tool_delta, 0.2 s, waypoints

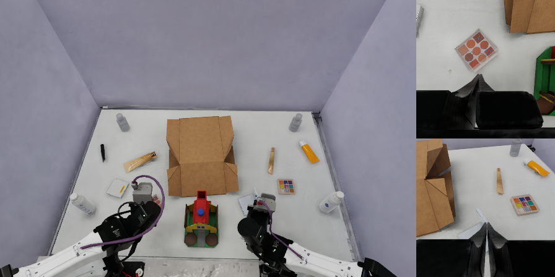R 177 856 317, 22 16 96, 98 -1 -22, 0. L -224 888 284, 1 66 75, 100 0 -2, 0. Camera 980, -1 83 56, 100 1 0

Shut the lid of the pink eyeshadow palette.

R500505500497501501500 L505499500501503498500
